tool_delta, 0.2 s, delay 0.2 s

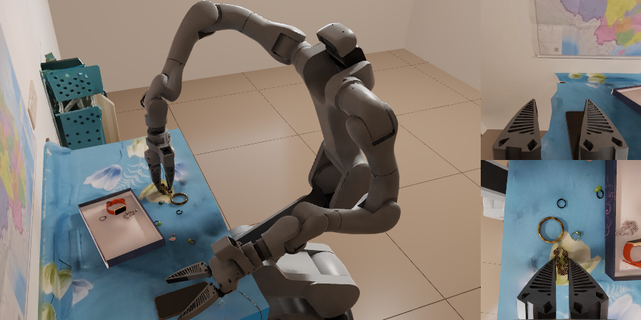R -278 1044 1355, 0 100 1, -88 0 -47, 30. L -164 965 785, -87 38 -31, -33 0 94, 119. Base. Camera 1060, 0 56 83, 100 0 0

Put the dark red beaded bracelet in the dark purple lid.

R509506459501501499496 L500500500500500500500 B500500500
